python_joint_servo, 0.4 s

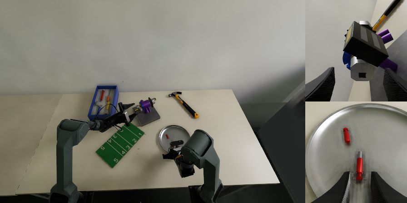R joints 46 112 -8 35 -55 6, 255 -195 24, 76 9 -65, 12 -99 0, 26. L joints -14 132 -65 45 -59 37, 479 42 122, 61 -78 -13, -50 -25 -83, 60. Camera -111 -55 895, 64 -2 -77, -4 -100 0
right.servo_j([0.807, 1.950, -0.147, 0.604, -0.964, 0.106])
right.gripper.move(0.026)
left.servo_j([-0.241, 2.309, -1.143, 0.778, -1.038, 0.651])
left.gripper.move(0.060)

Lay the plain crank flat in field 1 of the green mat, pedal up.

right.servo_j([0.814, 1.949, -0.151, 0.617, -0.958, 0.094])
left.servo_j([-0.270, 2.341, -1.214, 0.770, -0.974, 0.627])
